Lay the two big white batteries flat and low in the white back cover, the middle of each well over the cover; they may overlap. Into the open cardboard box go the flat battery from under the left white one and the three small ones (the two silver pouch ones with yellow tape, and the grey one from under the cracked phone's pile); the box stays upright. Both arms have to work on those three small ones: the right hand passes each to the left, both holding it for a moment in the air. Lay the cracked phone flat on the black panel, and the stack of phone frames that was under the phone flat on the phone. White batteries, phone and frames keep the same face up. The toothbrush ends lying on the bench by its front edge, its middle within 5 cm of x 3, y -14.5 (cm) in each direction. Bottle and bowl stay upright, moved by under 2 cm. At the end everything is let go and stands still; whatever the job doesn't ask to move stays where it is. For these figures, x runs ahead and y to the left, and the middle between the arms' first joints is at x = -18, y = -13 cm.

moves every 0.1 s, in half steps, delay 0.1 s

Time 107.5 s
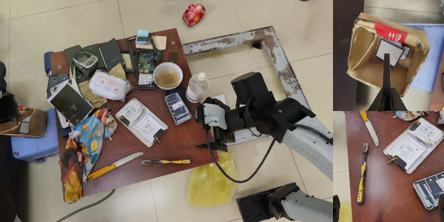C571 R526654286427568496496503600097 L382663297476597509592519533006

L494502498
hold
hold
hold
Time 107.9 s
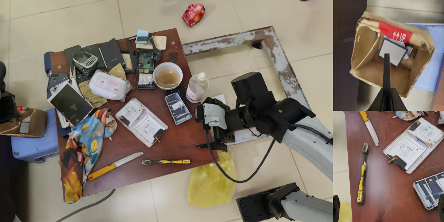C571 R526654286427568496496503600097 L381663297476597508592520534006

hold
L491524501501502498495
L480546501
L478580496495504496494
L484604492490504494494
L492602493490504492494
